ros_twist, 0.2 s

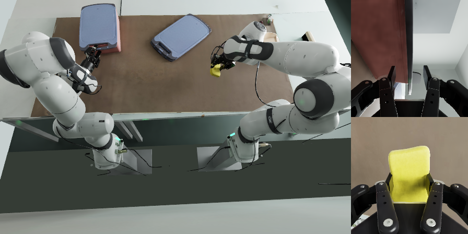R 374 -255 103, 6 37 -93, -15 -92 -37, 51. L 542 458 100, 93 -36 0, 0 -1 100, 50. Camera -289 23 1041, 36 -2 -93, -4 -100 1

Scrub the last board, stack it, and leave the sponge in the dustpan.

right_twist: {linear: {x: 0.000, y: 0.000, z: 0.000}, angular: {x: 0.00, y: 0.00, z: 0.00}}
right_gripper: {position: 0.011}
left_twist: {linear: {x: 0.001, y: -0.002, z: 0.000}, angular: {x: -0.02, y: 0.00, z: -0.02}}
left_gripper: {position: 0.010}
